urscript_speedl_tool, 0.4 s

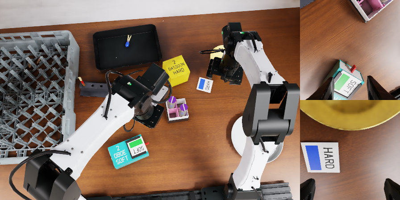R 253 843 407, 0 100 1, 96 0 -28, 73. L -13 753 233, 15 99 7, 87 -10 -49, 36. Camera 915, -1 93 36, 100 1 0

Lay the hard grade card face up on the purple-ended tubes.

speedl(in_tool([0.004, -0.002, -0.004, 0.00, 0.00, 0.00]), a=5) # right
rq_move(52) # right
speedl(in_tool([-0.121, -0.075, -0.011, 0.07, -0.02, -0.66]), a=5) # left
rq_move(161) # left
